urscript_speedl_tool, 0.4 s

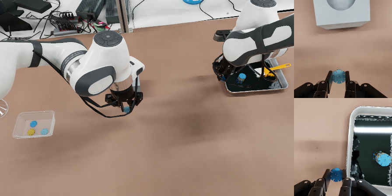R 291 731 546, -6 100 0, 99 6 14, 28. L -108 715 395, 1 100 0, 100 -1 3, 28. Camera 799, -4 85 52, 100 4 0

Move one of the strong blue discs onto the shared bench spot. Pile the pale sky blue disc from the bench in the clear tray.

speedl(in_tool([-0.074, -0.245, 0.008, 0.00, -0.01, 0.00]), a=5) # right
rq_move(172) # right
speedl(in_tool([-0.027, -0.258, 0.001, 0.00, 0.00, 0.00]), a=5) # left
rq_move(231) # left
